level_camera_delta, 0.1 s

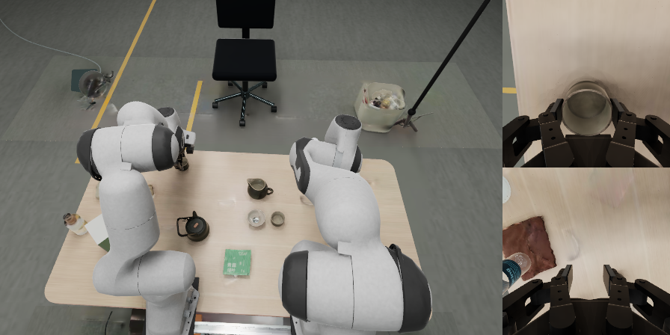R 265 890 517, 0 100 0, -32 0 -95, 38. L -307 1086 739, 0 100 0, -1 0 -100, 54. Camera 1121, 1 84 55, 100 -1 0

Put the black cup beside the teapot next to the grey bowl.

R500500500500500500499 L512462486500500500460
